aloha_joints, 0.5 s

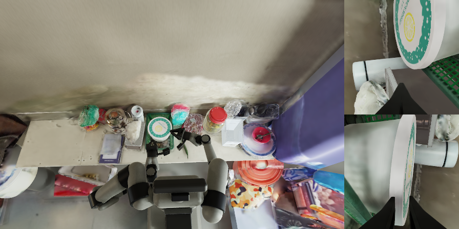R joints 8 19 -9 -97 -91 -58 7, 428 6 106, 36 92 -17, 6 16 99, 14. L joints 13 63 -58 -145 -70 63 1, 349 133 156, 94 1 -34, -34 0 -94, 0. Camera -90 35 1350, 46 -3 -89, -4 -100 1
[0.221, 1.106, -1.009, -2.522, -1.219, 1.099, 0.024, 0.00, 0.141, 0.326, -0.165, -1.693, -1.589, -1.013, 0.118, 0.16]

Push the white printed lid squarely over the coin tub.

[0.221, 1.106, -1.009, -2.522, -1.219, 1.099, 0.024, 0.00, 0.218, 0.471, -0.081, -1.960, -1.255, -1.021, -0.251, 0.17]
